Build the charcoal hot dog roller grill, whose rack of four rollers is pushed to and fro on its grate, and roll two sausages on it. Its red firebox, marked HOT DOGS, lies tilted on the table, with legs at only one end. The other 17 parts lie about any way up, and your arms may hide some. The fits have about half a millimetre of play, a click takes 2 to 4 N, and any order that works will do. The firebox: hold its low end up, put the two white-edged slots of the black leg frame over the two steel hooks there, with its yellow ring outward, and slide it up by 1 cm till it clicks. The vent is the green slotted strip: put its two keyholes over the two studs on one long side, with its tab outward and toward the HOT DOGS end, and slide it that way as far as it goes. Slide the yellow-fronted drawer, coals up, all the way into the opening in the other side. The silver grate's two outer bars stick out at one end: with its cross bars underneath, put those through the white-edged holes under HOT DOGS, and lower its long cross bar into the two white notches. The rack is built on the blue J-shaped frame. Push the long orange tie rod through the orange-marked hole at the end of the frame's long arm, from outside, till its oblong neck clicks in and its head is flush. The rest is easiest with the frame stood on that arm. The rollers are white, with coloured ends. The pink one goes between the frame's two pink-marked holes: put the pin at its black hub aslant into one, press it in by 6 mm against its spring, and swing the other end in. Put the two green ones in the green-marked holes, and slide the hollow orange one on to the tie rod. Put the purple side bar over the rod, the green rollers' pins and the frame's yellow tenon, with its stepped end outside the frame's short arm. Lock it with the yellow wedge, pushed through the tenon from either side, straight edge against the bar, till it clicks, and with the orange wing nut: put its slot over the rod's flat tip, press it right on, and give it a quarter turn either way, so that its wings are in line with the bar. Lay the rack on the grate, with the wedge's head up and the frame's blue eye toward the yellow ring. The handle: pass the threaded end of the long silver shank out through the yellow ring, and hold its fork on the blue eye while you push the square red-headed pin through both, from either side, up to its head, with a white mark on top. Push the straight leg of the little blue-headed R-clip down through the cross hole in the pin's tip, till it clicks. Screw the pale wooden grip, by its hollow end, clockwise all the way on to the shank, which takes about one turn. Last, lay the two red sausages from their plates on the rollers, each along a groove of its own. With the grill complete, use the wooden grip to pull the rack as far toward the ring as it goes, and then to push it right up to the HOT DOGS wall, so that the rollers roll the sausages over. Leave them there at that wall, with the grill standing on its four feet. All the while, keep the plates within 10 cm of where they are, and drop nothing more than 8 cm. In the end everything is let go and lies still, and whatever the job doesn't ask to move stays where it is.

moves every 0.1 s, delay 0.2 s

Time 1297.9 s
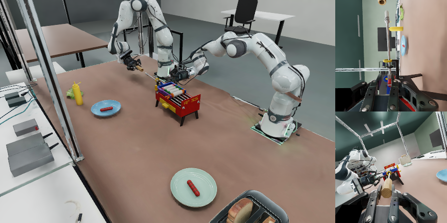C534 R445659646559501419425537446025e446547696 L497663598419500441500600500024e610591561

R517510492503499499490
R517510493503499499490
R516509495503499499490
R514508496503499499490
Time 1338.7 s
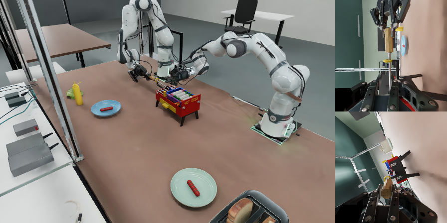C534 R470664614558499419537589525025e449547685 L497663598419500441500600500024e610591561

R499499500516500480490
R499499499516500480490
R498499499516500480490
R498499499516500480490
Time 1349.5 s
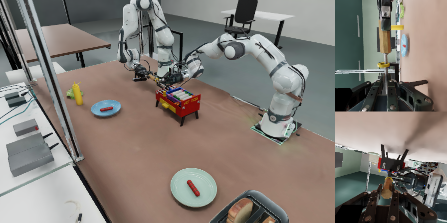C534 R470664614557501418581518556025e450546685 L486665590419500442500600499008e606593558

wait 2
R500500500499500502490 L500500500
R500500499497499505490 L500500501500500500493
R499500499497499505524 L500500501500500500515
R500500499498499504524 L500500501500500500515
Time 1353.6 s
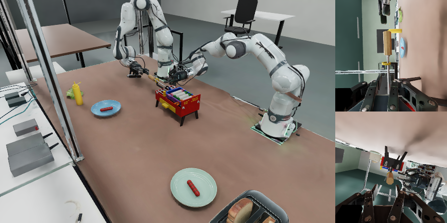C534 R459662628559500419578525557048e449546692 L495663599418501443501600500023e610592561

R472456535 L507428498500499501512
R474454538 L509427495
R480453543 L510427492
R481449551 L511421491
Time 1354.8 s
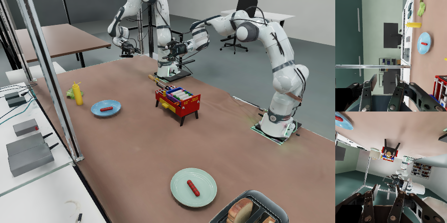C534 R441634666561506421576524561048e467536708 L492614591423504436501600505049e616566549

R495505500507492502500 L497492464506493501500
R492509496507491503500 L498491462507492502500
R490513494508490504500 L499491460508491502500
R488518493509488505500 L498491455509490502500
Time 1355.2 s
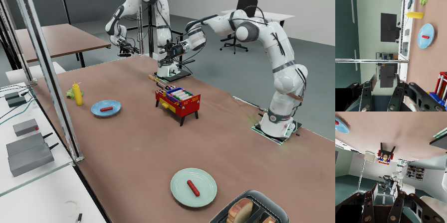C534 R440635667567513427570522568048e467536707 L488616579429509430503599510049e613565546

R490515494507491503500 L499488463507492502500
R488516493507490503500 L499488461508492503500
R486518493507490503500 L499489459509491503500
R484521492508489504500 L499491454510489503500
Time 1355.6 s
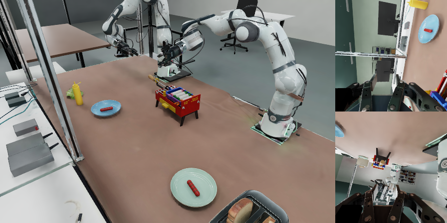C534 R437639665573523436561521577048e466536705 L486617568436515425503599517049e611564543

R486516493506491503500 L500489464507492503500
R486516490506491503500 L500489462508491503500
R485517489507490504500 L502490460508490504500
R483519488508489506500 L502491455509488504500
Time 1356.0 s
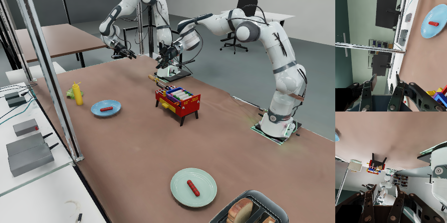C534 R434644662577532445551519584048e463537702 L484618556443521420501597524049e609563539

R486515490506491504500 L502490464507491504500
R485515487506491504500 L502490462508490504500
R484516486506490505500 L503490460509489504500
R482518483506489506500 L504491455510488504500
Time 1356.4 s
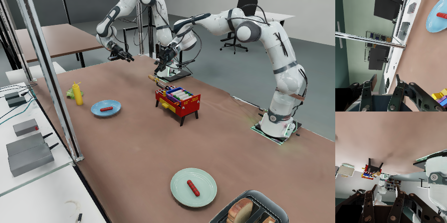C534 R430649659580541456541517590048e460539699 L483620544451526417498595531049e608562536

R486514486505492504500 L503489465508491504500
R485514483505491505500 L504489463508490504500
R484516482505491506500 L506490461508488505500
R482517478506489507500 L507491456509486505500
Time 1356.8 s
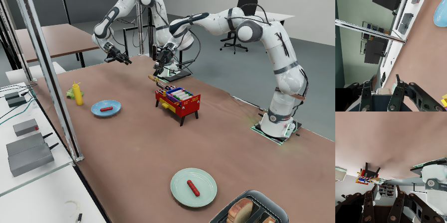C534 R426653654580549466530516594048e458540695 L482621533460533414494592538049e606561532

R486513482505492505500 L506490465507489505500
R485513479505491506500 L506490463507489505500
R483514478504491507500 L507490462508488505500
R480515475505490508500 L509491457509486506500
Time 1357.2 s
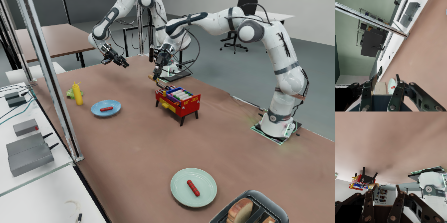C534 R422657648579557476519514597048e456542691 L482623521469539413488589544049e605560528

R477513472505490510500 L510491453510484506500
R475512471505490511500 L510491451511484507500
R475511472505490511500 L510491453510484506500
R472507472505491512500 L512491453510484507500
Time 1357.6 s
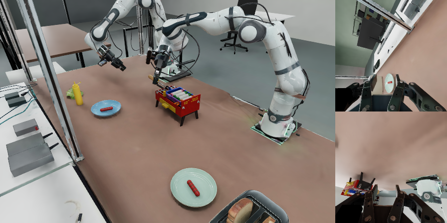C534 R417660640574566487507512599048e455543687 L484624508480546413479584550049e604559523

R470505471505492513500 L514491454510483507500
R471503473504493513500 L514491459509484507500
R470501471504493513500 L515491459509483507500
R470499468504493514500 L515491459509483507500
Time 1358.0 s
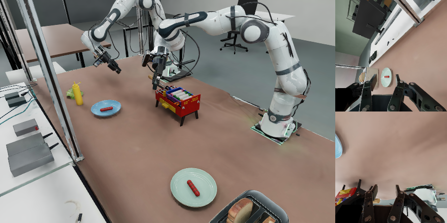C534 R409662631564577497494509599048e454545683 L486626494491554417468578554049e603558517

R471499469503494513500 L515490462508484507500
R473497465502494513500 L515490462508484507500
R473496464502494513500 L516490463508484507500
R473495464502495513500 L516490465508484507500
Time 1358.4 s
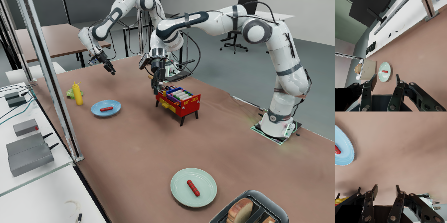C534 R401660622551586503484506599048e455545679 L489627481501562421456571555049e602557512

R475493461501495513500 L517489465508483508500
R476492460500495513500 L518489466508483508500
R477491459500495513500 L518489466507483508500
R483495472500497509500 L515488477505488506500
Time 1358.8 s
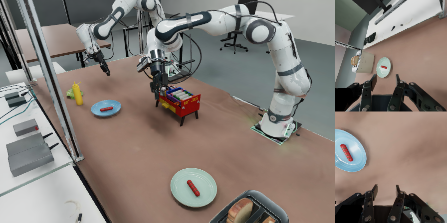C534 R394657610536593506476503597048e456546675 L492628470509569428444563554049e602556507

R485494471500498509500 L515488478505488506500
R485493469499497509500 L516489478505486506500
R483490463499497511500 L518489474506484507500
R487494472500498508500 L515489479504488505500
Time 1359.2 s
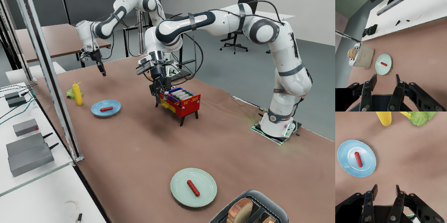C534 R389653600524597505470502595048e457547672 L495628461514574435435557550049e603555503

R489492470499498508500 L516488477505487505500
R488491468499498509500 L517488476506485506500
R487490466498498509500 L518488475506484507500
R491494460498498509500 L521486467507481508500
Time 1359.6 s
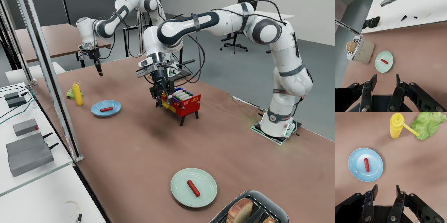C534 R386648590513599504465501594048e458547670 L498628453519579442427551545049e604555499

R493501457498498509500 L523486463508479509500
R494506468499499506500 L519486472506483507500
R498520471500500504500 L519486473506483507500
R499531474 L519486476506483508500
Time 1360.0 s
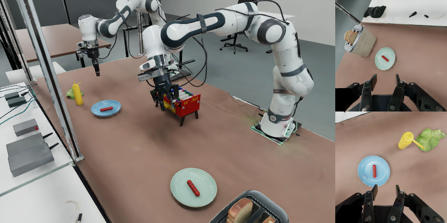C534 R385644578503600500461501592048e459548667 L502628443522585452417542536049e605554495

R499533478500502502500 L518487480505484507500
R501540479 L519485479505484507500
R504544480 L519485479505484507500
R506547481 L519485478506483507500
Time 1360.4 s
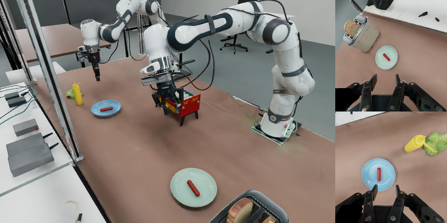C534 R386650570499600499459501591048e459552663 L506627434523589461409534525049e606553490

R504536487e488518486 L516486485504487505500
R504537488502502499500e488519487 L517485483504486506500
R505538488502502499500 L517485483505485506500
R505538488501503499500 L518484482505484507500
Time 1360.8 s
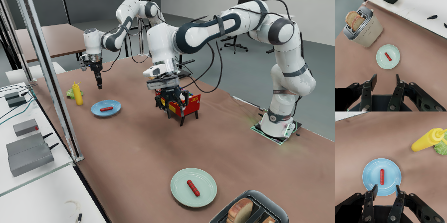C534 R389661564499600499459501591048e457556658 L510626427522593469405527515049e608552486

R507544487501503499500 L522482475506481508500
R509547486501503499500 L524480470507479509500
R506537490 L520482478506483507500
R504531492 L521480476506482508500
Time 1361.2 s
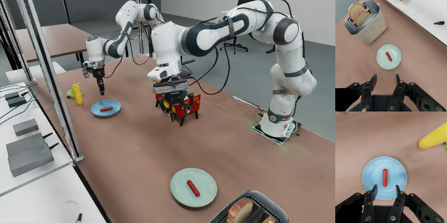C534 R392671560499600499459501591048e455560655 L514625419519596478402520501049e610551483

R503526494 L522479476506480509500
R500518496 L524477473507478510500
R498513498 L527476470508477510500
R497509500 L526477471508478510500
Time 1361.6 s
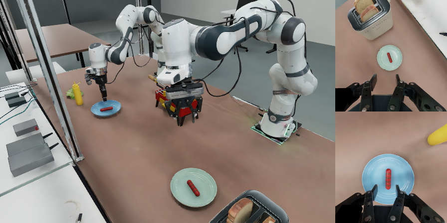C534 R395680558500600499458501591048e454564652 L519622410513598488402512485049e613550478

R496507501 L524479473507479509500
R496506502 L517492480505483507500
R496506502501503500500 L510504486504486505500
R496507502501503500500 L503521494503491503500
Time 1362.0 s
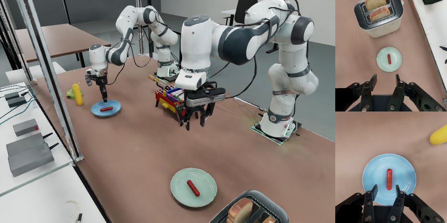C534 R396681557500600499458501591048e454565651 L525618398504600497406503466049e617550474

R496507502501503500500 L500535499502494501500
R496507503501503500500 L499542501502496500500
R497507503501503500500 L499546503501496499500
R497507503502503500500 L500545504501497499500
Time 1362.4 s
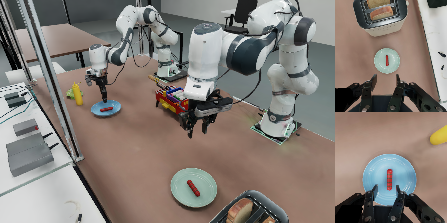C534 R396681557500600499459501591048e454565651 L526623393500600499409500459049e617550472

R497507503502503500500 L501545505
R497507503502503500500 L502530507
R497507503 L503530509
R497507503 L504532509
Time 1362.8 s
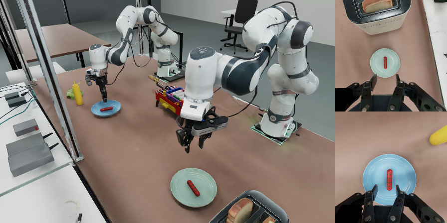C534 R396681557499600499459501591048e454565651 L524639391500600499409500458049e614553470

R497507503 L504538510
R497505503 L505530510
R498503502 L505532511
R498500502 L506533511
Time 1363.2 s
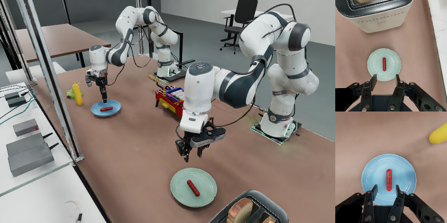C534 R395682557499600499460500592048e454565650 L524650391500600499410500457049e612555469

R498499503 L506538511
R498499503 L506528511
R498499503 L507531512
R498499503 L508530513
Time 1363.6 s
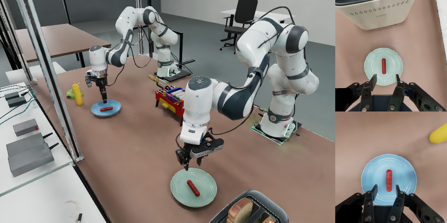C534 R395683557499600499461500592048e454566650 L524661392500600499410500456049e610557468

R498499503 L508531513
R499500503 L508522512
R499500504 L508519512
R499500504 L507515512
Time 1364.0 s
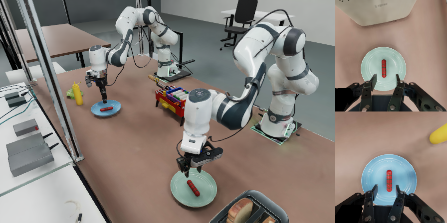C534 R395682556499600499461500592048e454566650 L525672393501600499410500456049e609559467

R499500504 L507513512
R499500504 L507512512
R499500504 L506510511
R499500503 L506507511
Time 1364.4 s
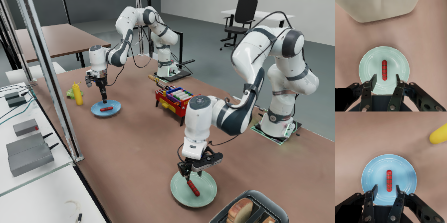C534 R395682557499600499461500592048e454566650 L527678393501600499410500455049e607560467

R499499502 L505506511
L505505511
L505506511
L505504510
